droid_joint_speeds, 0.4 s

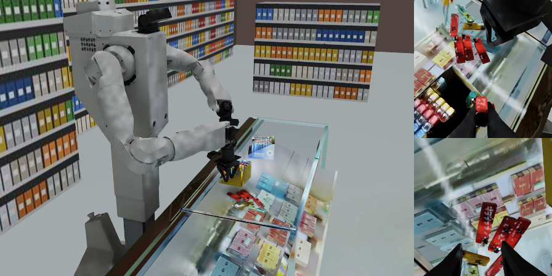R joints -45 -36 73 104 40 4 86, 476 -38 91, 5 1 -100, 38 93 3, 39. L joints 34 69 -67 -124 66 29 2, 428 114 168, 32 -67 -67, -80 -57 19, 10. Camera 962 -1655 891, -32 88 -34, 94 34 0

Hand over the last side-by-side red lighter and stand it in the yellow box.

[-0.03, 0.05, -0.01, -0.27, -0.36, -0.04, -0.04, 0.57, -0.19, 0.03, -0.06, -0.11, -0.10, -0.16, -0.54, 1.00]
